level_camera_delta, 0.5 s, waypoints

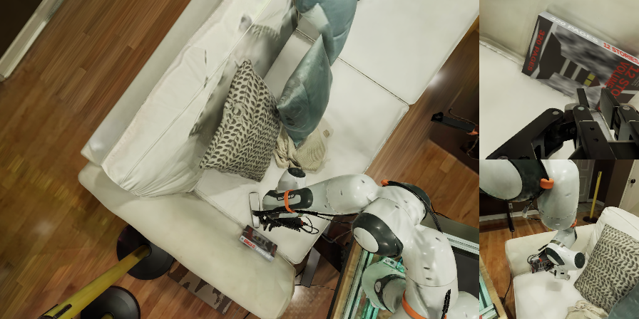R 117 1396 -219, -26 67 -70, -97 -17 19, 20. Camera 1658, 0 100 5, 100 0 0

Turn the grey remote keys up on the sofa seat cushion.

R461524505570479475542
